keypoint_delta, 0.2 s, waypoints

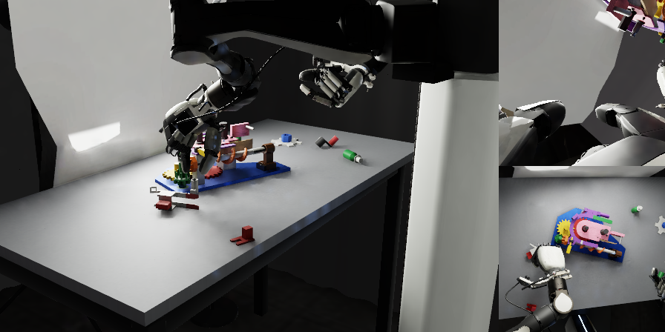R 145 260 1519, -100 -7 1, -4 40 -92, 31, tips -12 -100 80, -12 -44 85, -23 -74 14, -41 -74 7, -58 -73 -5. L -121 401 1215, 6 99 -16, -82 14 56, 29, tips 11 -99 79, 13 -45 78, 18 -72 14, 35 -73 4, 53 -71 -3. Camera 492, 0 31 95, 100 0 0

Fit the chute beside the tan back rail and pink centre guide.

R500500500500498505500502495t500500500i500500500 L500505500494501502504499495t500500500i500499500m500500500r500500500
